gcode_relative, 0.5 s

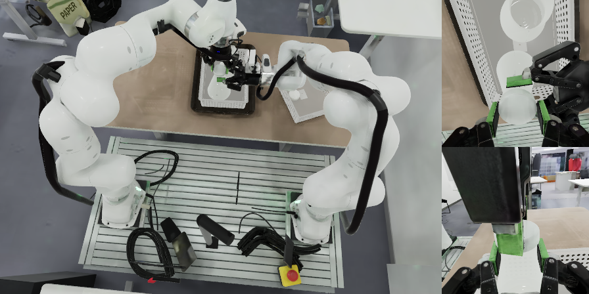R 466 36 156, -3 100 0, 100 3 0, 46. L 465 34 189, -1 0 -100, -14 -99 0, 51. Camera -240 -9 1137, 37 1 -93, 8 -100 2

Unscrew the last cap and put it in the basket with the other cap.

T1 G91 G1 X0.5 Y-0.1 Z0.3 A0.0 B0.0 C0.0 S6.7
T2 G91 G1 X0.1 Y0.1 Z14.8 A0.1 B0.1 C17.7 S10.8
